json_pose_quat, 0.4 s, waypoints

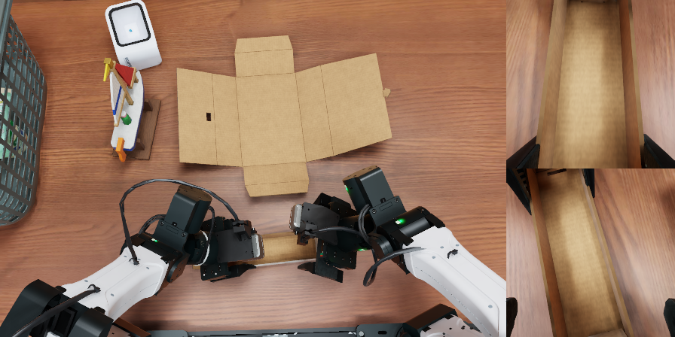R 180 -69 53, 5 61 -79, 98 -18 -7, 94. L 169 43 23, 6 -71 -70, -100 -9 0, 54. Camera 31 32 901, 32 -1 -95, -3 -100 0
{"right": {"position": [0.180, -0.069, 0.053], "rotation": [0.231, -0.734, -0.598, -0.223], "gripper": 0.094}, "left": {"position": [0.169, 0.043, 0.023], "rotation": [0.260, 0.682, -0.623, 0.283], "gripper": 0.054}}

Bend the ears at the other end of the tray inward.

{"right": {"position": [0.168, -0.057, 0.056], "rotation": [0.282, -0.628, -0.678, -0.258], "gripper": 0.097}}
